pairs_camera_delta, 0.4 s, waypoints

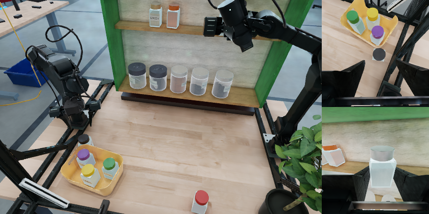R 243 -313 726, 2 -55 83, 100 2 -1, 44. L -328 75 792, 11 95 29, -97 17 -20, 74. Camera 717, 1 -75 -66

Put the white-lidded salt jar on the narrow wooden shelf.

R: position x=+2 y=-6 z=+3 rotation rx=+0.5 ry=+3.1 rz=+2.6 grip=-18 | L: position x=+0 y=+0 z=+0 rotation rx=+0.0 ry=+0.1 rz=+0.1 grip=+1
